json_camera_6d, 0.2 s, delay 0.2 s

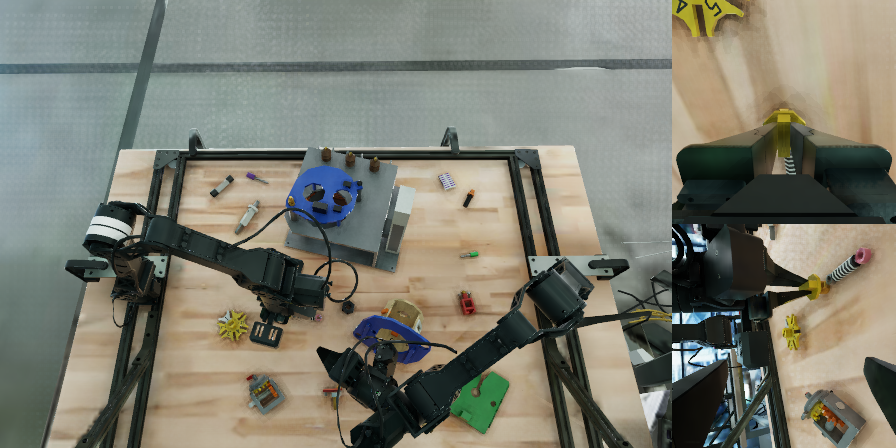R -13 260 882, -74 -36 57, 32 55 77, 79. L -120 188 1005, 1 44 90, 26 -87 42, 9. Camera 1023, -1 -43 -90
{"right": {"position": [-0.013, 0.260, 0.882], "rotation": [0.594, -0.750, 0.290, 0.321, 0.552, 0.770], "gripper": 0.079}, "left": {"position": [-0.120, 0.188, 1.005], "rotation": [-0.966, -0.229, 0.118, 0.257, -0.870, 0.421], "gripper": 0.009}}

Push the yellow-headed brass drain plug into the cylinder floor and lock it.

{"right": {"position": [-0.010, 0.258, 0.874], "rotation": [0.592, -0.753, 0.288, 0.334, 0.555, 0.762], "gripper": 0.039}, "left": {"position": [-0.121, 0.187, 1.002], "rotation": [-0.966, -0.232, 0.110, 0.257, -0.869, 0.423], "gripper": 0.000}}
